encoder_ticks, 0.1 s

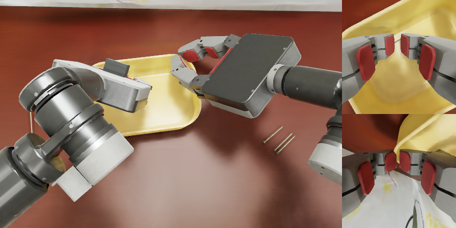R joints -45 114 -144 43 18 -45 7, 634 52 57, 47 52 -71, -74 67 0, 9. L joints -138 -101 144 -60 -21 78 -31, 597 165 17, 36 -15 -92, -41 -91 -1, 20. Camera 313 112 769, 27 -5 -96, -6 -100 3
1540,3347,406,2541,2248,1540,2131,9,478,897,3689,1366,1810,2937,1696,20

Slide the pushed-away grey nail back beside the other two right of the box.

1540,3347,406,2541,2248,1540,2131,9,477,913,3680,1358,1785,2928,1748,20
